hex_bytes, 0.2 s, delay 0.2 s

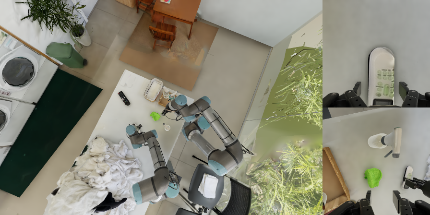R 26 1297 161, -38 91 -16, -62 -38 -69, 44. L -238 1521 12, 0 100 0, -80 0 -60, 73. Camera 1551, 0 99 15, 100 0 0

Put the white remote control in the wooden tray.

8008008008008008008098008008008077F48029C5
